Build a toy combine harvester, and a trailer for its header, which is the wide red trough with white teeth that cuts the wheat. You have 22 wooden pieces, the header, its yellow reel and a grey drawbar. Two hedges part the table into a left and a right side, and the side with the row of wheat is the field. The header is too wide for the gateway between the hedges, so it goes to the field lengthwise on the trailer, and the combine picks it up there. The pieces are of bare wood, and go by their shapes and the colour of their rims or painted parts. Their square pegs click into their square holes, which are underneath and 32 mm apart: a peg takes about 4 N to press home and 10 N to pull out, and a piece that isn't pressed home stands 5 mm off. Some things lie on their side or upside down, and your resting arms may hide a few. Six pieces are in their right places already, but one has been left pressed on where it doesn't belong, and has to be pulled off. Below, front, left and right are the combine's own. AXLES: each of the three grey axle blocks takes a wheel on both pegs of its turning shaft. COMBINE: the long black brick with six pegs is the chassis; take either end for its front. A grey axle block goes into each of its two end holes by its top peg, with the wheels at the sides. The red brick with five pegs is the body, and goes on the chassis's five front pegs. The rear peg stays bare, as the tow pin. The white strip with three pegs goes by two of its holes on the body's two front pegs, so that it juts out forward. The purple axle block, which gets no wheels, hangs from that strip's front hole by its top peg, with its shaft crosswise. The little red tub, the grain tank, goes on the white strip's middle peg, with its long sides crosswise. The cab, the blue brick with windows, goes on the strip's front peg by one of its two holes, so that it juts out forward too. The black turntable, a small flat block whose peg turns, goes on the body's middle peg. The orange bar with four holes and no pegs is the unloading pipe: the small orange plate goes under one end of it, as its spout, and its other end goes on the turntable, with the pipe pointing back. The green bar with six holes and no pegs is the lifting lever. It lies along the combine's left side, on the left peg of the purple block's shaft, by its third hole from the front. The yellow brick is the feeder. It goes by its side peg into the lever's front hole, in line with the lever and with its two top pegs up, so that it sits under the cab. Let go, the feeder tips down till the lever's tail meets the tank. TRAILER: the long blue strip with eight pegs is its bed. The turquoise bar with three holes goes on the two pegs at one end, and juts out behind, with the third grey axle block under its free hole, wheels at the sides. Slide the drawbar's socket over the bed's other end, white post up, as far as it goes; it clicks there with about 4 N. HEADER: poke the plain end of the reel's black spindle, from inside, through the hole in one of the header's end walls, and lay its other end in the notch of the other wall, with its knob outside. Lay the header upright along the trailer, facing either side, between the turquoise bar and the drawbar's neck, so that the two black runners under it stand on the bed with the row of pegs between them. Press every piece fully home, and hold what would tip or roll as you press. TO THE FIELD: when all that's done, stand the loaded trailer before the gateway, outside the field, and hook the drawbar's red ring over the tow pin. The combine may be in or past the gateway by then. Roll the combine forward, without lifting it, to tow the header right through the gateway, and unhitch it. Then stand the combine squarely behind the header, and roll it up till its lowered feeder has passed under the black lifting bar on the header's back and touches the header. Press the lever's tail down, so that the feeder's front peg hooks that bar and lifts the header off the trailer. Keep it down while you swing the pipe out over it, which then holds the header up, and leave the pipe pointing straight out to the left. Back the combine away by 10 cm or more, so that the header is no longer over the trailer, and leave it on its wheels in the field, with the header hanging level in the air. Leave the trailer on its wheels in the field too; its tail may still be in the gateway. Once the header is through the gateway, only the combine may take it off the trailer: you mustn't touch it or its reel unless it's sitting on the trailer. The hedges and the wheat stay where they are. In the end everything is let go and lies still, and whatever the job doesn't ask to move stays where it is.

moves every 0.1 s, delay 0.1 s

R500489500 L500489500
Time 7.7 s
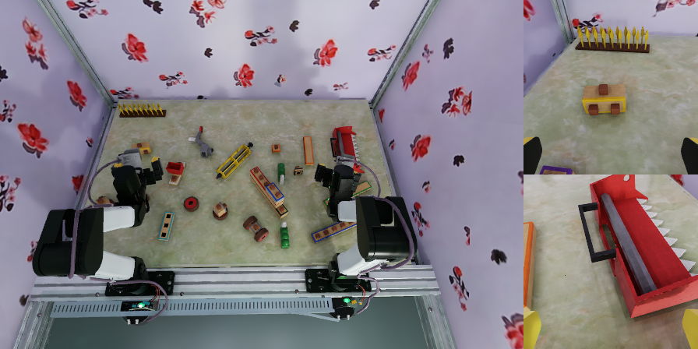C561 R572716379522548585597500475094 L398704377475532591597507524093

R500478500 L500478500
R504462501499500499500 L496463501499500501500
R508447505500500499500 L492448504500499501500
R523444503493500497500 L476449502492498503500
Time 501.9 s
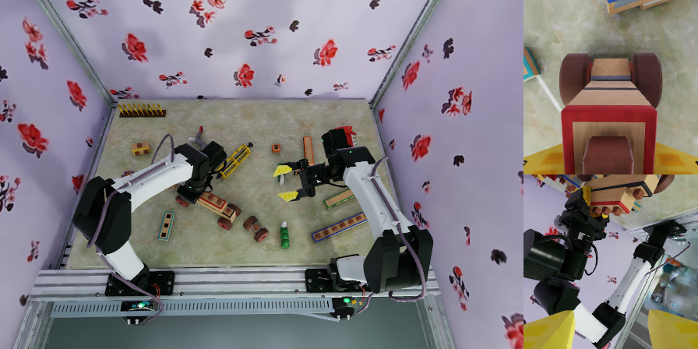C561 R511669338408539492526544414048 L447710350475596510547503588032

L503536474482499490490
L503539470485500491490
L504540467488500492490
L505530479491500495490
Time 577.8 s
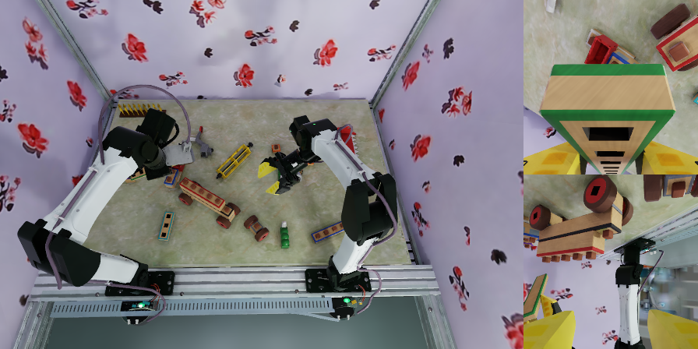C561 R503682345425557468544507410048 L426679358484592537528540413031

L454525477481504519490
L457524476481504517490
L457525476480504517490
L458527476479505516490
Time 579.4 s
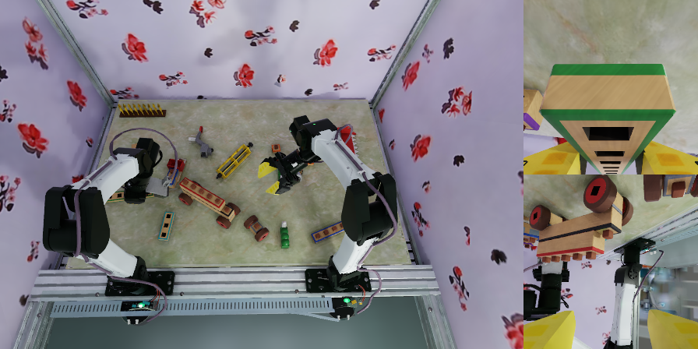C561 R503682345425557468544507410048 L395714349454589502512508401031

L492511486492501503490
L492510485491501503490
L492510485491501503490
L491510484491501503490
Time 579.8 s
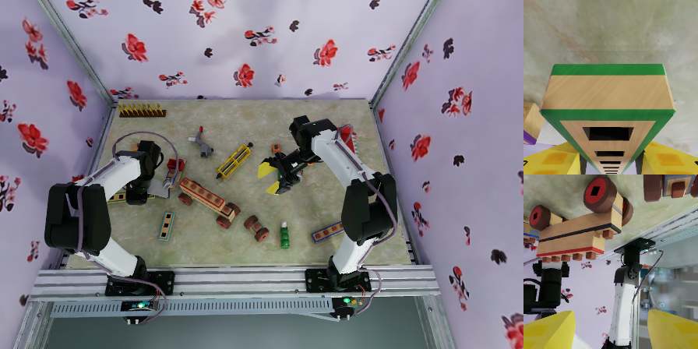C561 R503682345425557468544507410048 L394717350454589502512508401031

L492508483491501503490
L492505483491501503490
L493502484491501503490
L493501483491501503490
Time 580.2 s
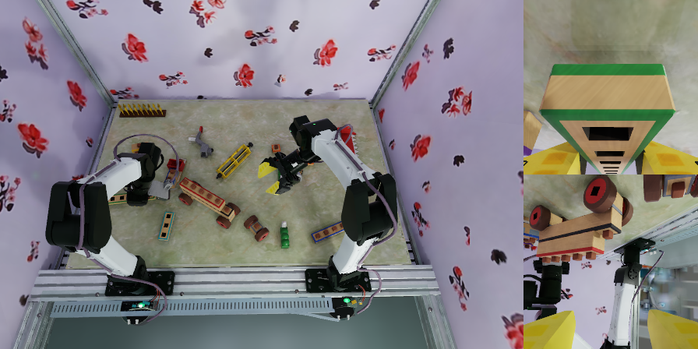C561 R503682345425557468544507410048 L394719350454589502511509401031

L493501483490501503490
L493501483490501503490
L493500482490501503490
L493500483491501503490
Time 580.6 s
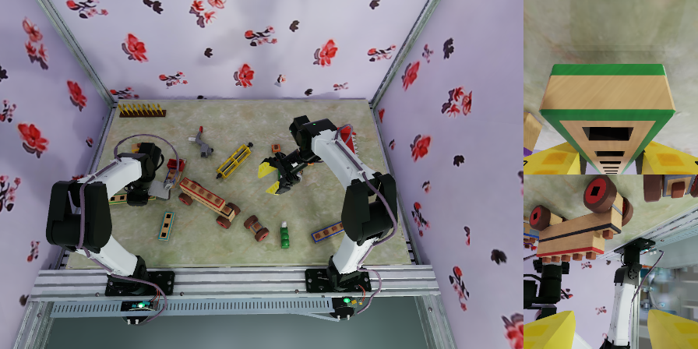C561 R503682345425557468544507410048 L394720350454589502511508401031

L493499483491501503490
L493499483491501503490
L493499483491501503490
L493499483491501503490
L493499483491501503490
L494500483491500503490
L495500484492500502490
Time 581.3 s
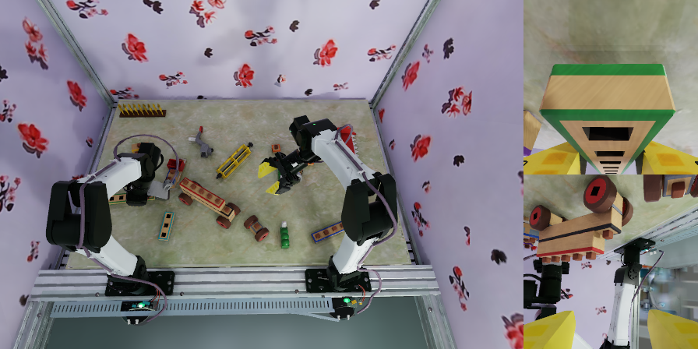C561 R503682345425557468544507410048 L393719350452588501511507401031

L497500486493500502490
L498501488494500501490
L499501489494500501490
L499501489494500500490
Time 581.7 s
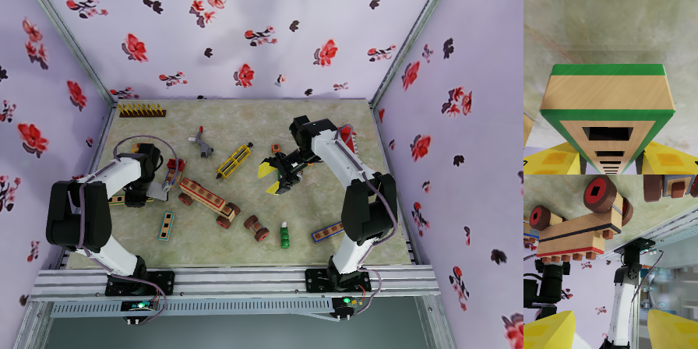C561 R503682345425557468544507410048 L392719348451587499511505401031

L499501489495500500490
L499501490495500500490
L500501490495500500490
L500500491495500500490
L500500491495500500490
L500500491495500500490
L500500491495500500490
L500500491496500500490
L500500493496500500490
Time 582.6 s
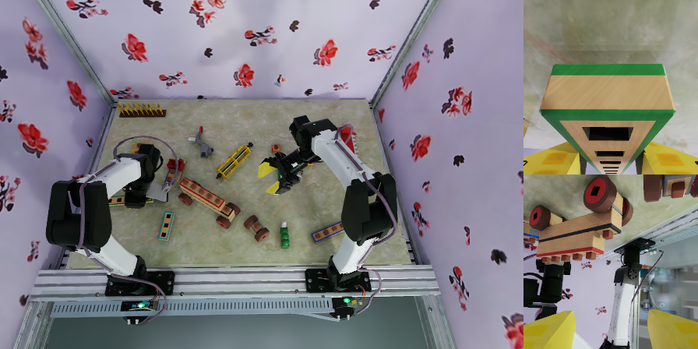C561 R503682345425557468544507410048 L392719347451587497511503401031

L500500495
L500500496
L500500497
L500500497
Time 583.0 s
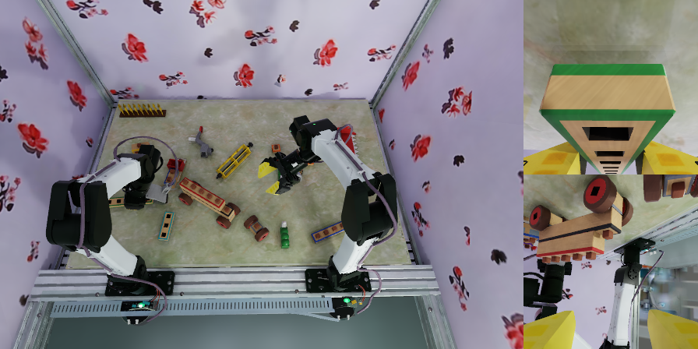C561 R503682345425557468544507410048 L392719346451587496511502401031

L500500498
hold
hold
hold
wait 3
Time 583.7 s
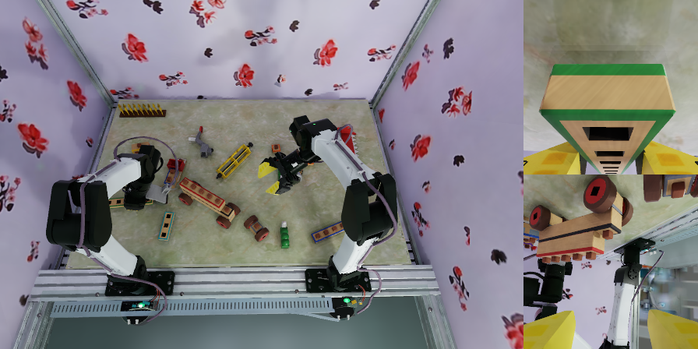C561 R503682345425557468544507410048 L392720346451587495511501401031

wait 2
L500504501
L500508500
L500508501
L500509501
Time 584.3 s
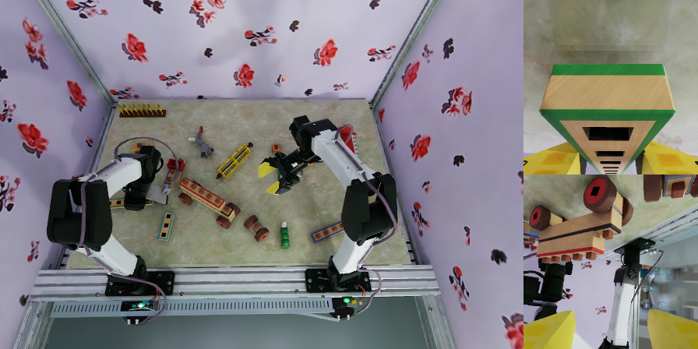C561 R503682345425557468544507410048 L392720345451587494511499401031

L500511502
L500512502
L500512503
L501511504
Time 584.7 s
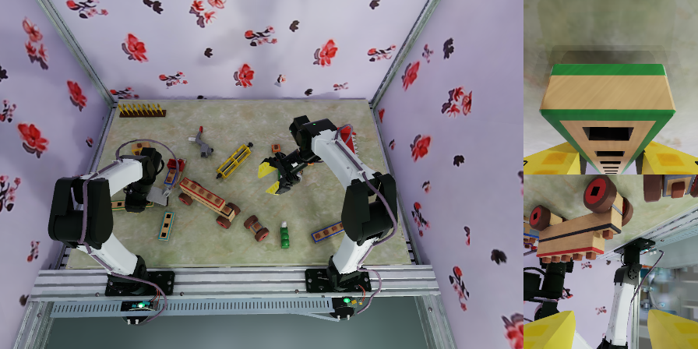C561 R503682345425557468544507410048 L392723344451587493511498401031

L501509504503499500490
L501506504503499500490
L501504504503499500490
L501504503503499500490
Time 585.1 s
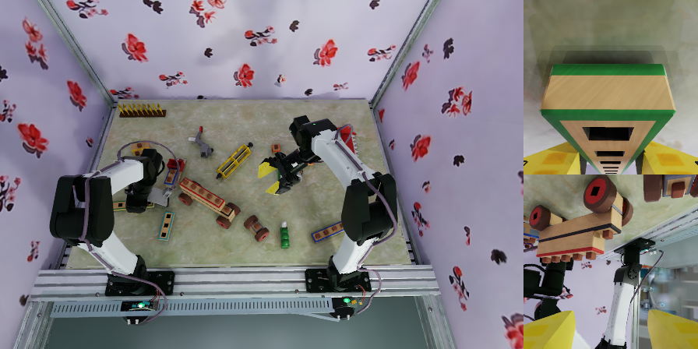C561 R503682345425557468544507410048 L392724345451587492511497401031

L501503503503500500490
L501503504503500500490
L501503503503499500490
L501503503503499500490
L501503503503500500490
L501503503503499500490
L501503503503499500490
L501503503503499500490
L501503503503499500490
L500501502502500500490
L500499500500500500490
L500499500499500500518
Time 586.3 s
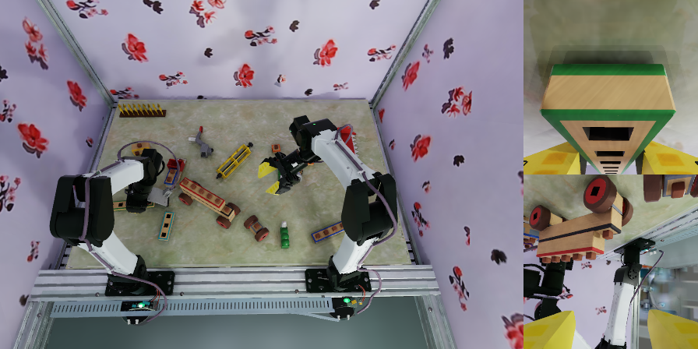C561 R503682345425557468544507410048 L392724345451587493511498401031

L500499500499500500518
L500498500499500500516
L500498500
L500498500
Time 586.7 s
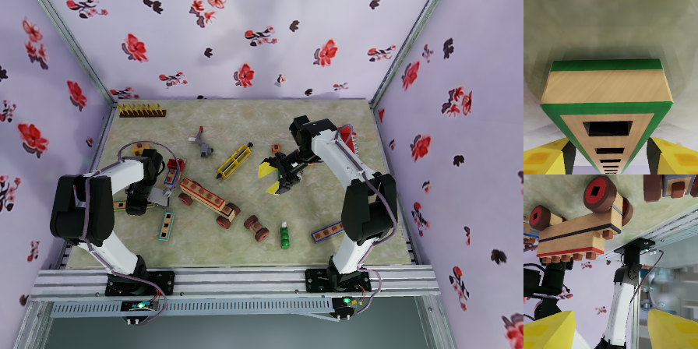C561 R503682345425557468544507410048 L392725345451587493511498401048

L500498500
L504491501
L508484501
L512471503
L515461504
L516446506501499496500
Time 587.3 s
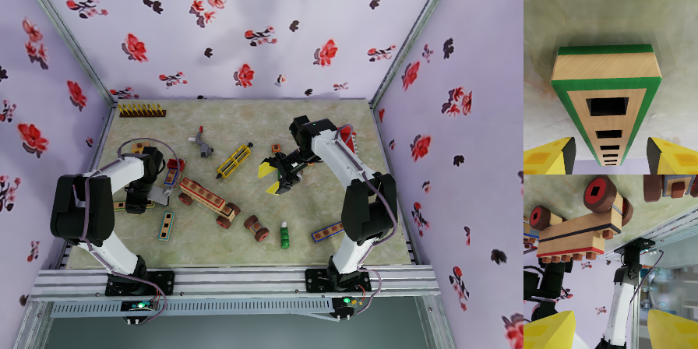C561 R503682345425557468544507410048 L393721346451587491510496401048

L513434506500498492500
L507438512499496484510
L503450516498496478510
L494475518496497474505
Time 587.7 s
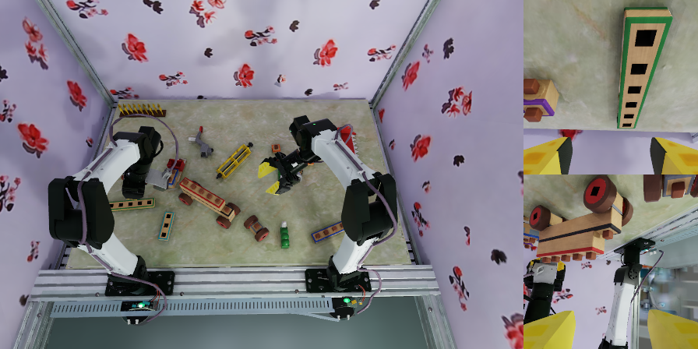C561 R503682345425557468544507410048 L395704353457590494512500401055

L491496521495501473500
L497508517495503477500
L498512521499505479500
L497511524504505480500
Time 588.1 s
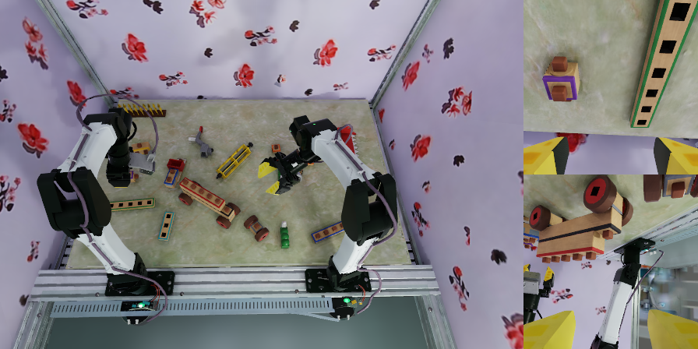C561 R503682345425557468544507410048 L388701360475596490517494402057

L494511527506505482500
L494510527507504484500
L498510527508504487500
L501509524508504490500
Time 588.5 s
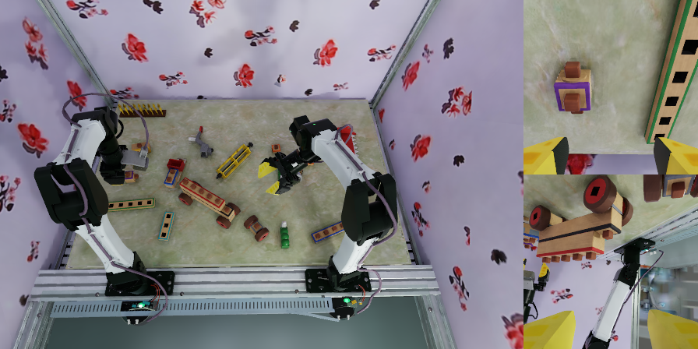C561 R503682345425557468544507410048 L384706364489599490515492401057

L501508521508503492500
L500507520508503493500
L500506518507502493500
L500506517507502494500
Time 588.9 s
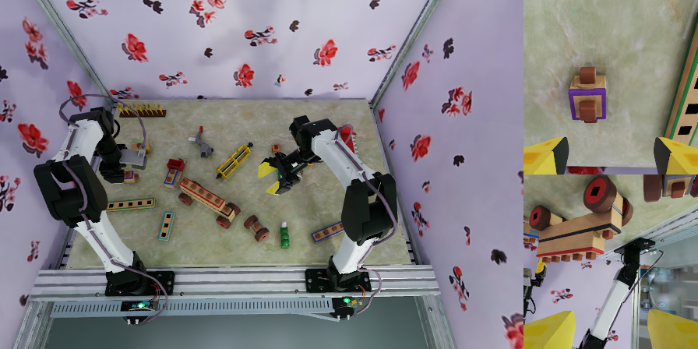C561 R503682345425557468544507410048 L382709367494600493513494401057

L501505517506502494500
L501505517507502494500
L501504516506501495500
L502502515506501496500
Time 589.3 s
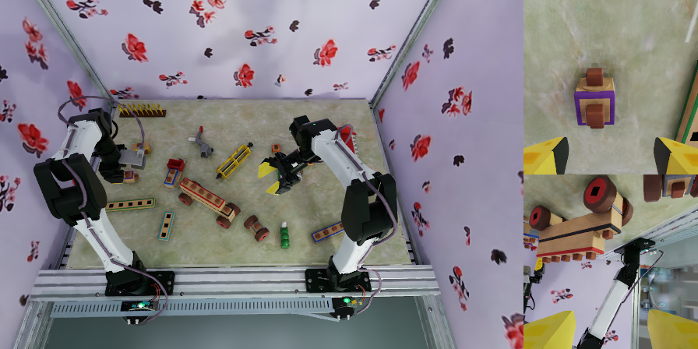C561 R503682345425557468544507410048 L381712369496600494512495401057

L503500513505501496500
L504498512505501496500
L504498512505501496500
L503498512505501496500
L503498512505501496500
L503497512505501497500
L503497512505501497500
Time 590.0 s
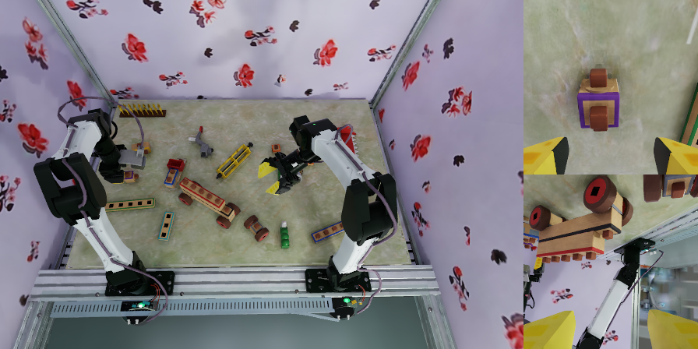C561 R503682345425557468544507410048 L381713369497600495512495401057

L503497512505501497500
L503497512505501497500
L503497512505501497500
L503497512505501497500
L503498510505501497500
L503499506503500498500
L502500503
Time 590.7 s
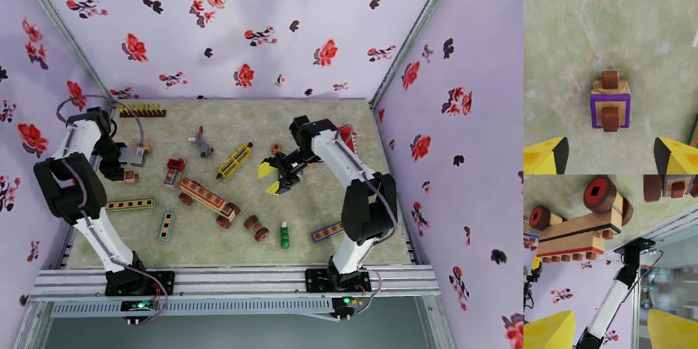C561 R503682345425557468544507410048 L381712372499600498511498401057

hold
hold
L501508501
L501516501
L502523499
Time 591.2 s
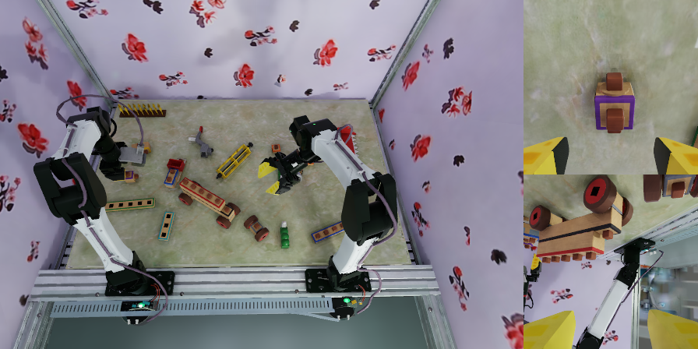C561 R503682345425557468544507410048 L381712373499600501511501401057

L503528496
L503527495
L502519496
L502516497
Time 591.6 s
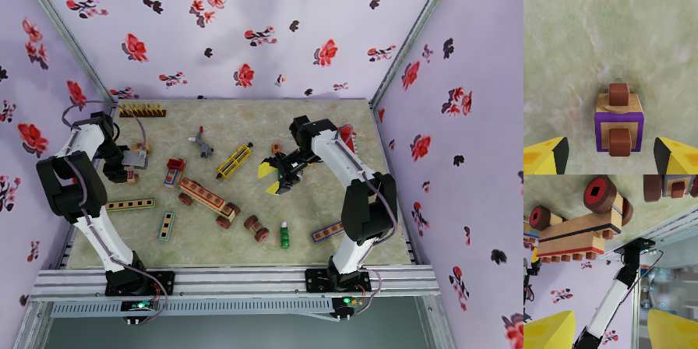C561 R503682345425557468544507410048 L381718373499600500511500401057

L503514496
L503516495
L503517493
L503516493
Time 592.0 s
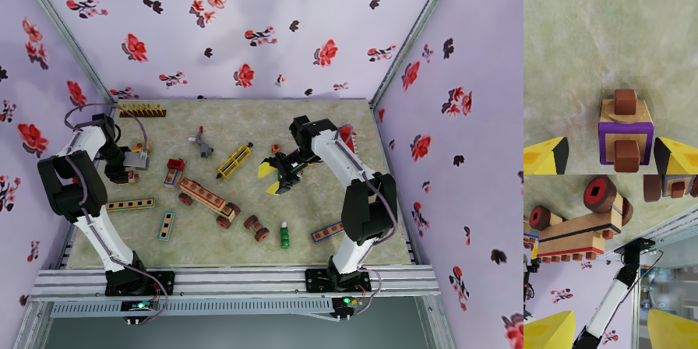C561 R503682345425557468544507410048 L381721374499600501511501401057

L503516493
L503513494
L503511493
L504508493
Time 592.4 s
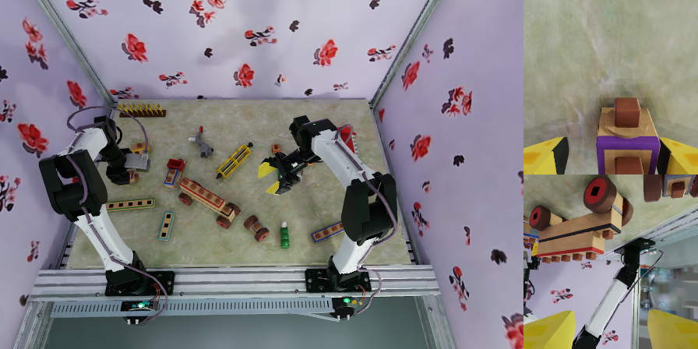C561 R503682345425557468544507410048 L381723374499600501511502401057

L504507492
L504507492
L504507492
L504507492
L504507492
L504507492
L503506493
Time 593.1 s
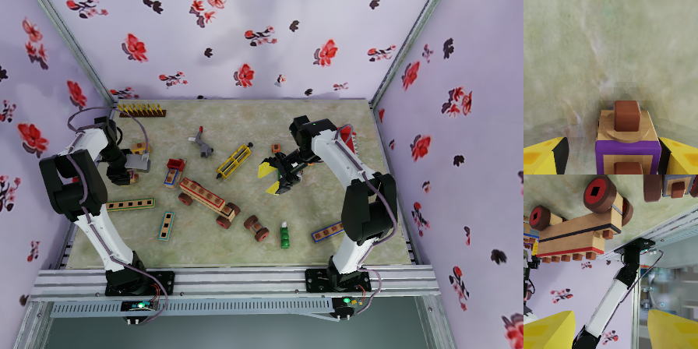C561 R503682345425557468544507410048 L381724373499600501511501401057

L502503496
L501501498
hold
L501501499500499500460
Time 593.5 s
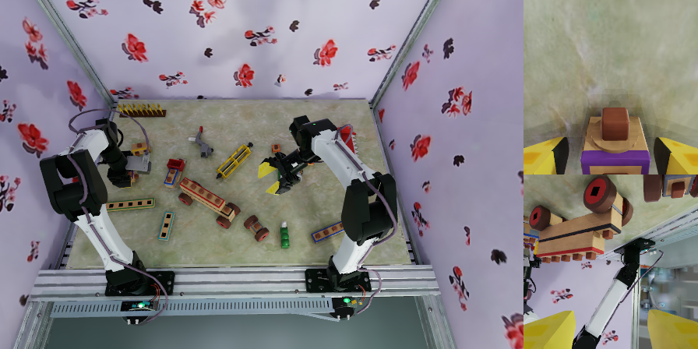C561 R503682345425557468544507410048 L382725372500600500511500401057

L501501499500499500460
L501500499500499500463
L501500500500499500471
L501500500500499500471
